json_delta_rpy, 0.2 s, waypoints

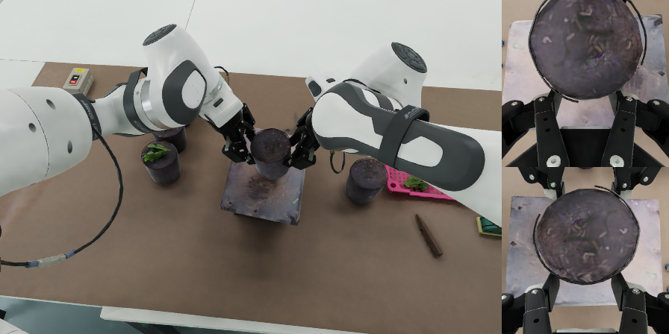R 474 -34 193, 6 47 -88, 100 -10 1, 56. L 485 50 174, -6 -47 -88, -99 10 1, 56. Camera -10 5 864, 54 6 -84, 9 -100 -1

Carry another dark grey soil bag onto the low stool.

{"right": {"position": {"x": 4.7, "y": 29.5, "z": -28.8}, "rotation": {"roll": 2.0, "pitch": 0.4, "yaw": 0.4}}, "left": {"position": {"x": -0.6, "y": -9.8, "z": -12.6}, "rotation": {"roll": -1.4, "pitch": -0.2, "yaw": 0.7}, "grip": 0.64}}
